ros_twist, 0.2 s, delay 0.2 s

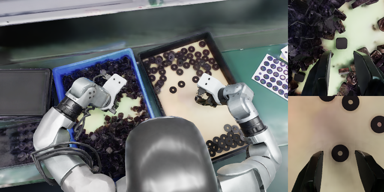R 284 -195 40, 31 39 -87, 76 -65 -1, 40. L 287 127 48, 17 -15 -97, -65 -76 1, 29. Camera 50 46 756, 34 -4 -94, -11 -99 1

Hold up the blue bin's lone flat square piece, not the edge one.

right_twist: {linear: {x: 0.000, y: 0.000, z: -0.025}, angular: {x: 0.00, y: 0.00, z: 0.00}}
right_gripper: {position: 0.039}
left_twist: {linear: {x: -0.001, y: 0.000, z: -0.026}, angular: {x: 0.01, y: 0.02, z: -0.01}}
left_gripper: {position: 0.029}
